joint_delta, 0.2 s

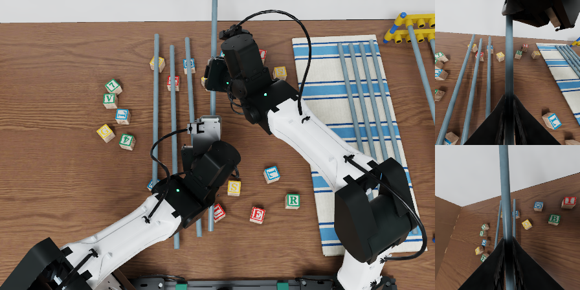R joints 31 110 87 -13 -2 35, 476 36 208, 69 42 -59, 14 -88 -46, 12. L joints -47 82 42 -2 -30 -31, 323 41 157, 82 -12 -56, -7 -99 10, 12. Camera 17 31 925, 35 0 -94, -1 -100 0

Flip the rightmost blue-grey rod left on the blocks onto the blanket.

R500501501497496501488 L500500500500501499488
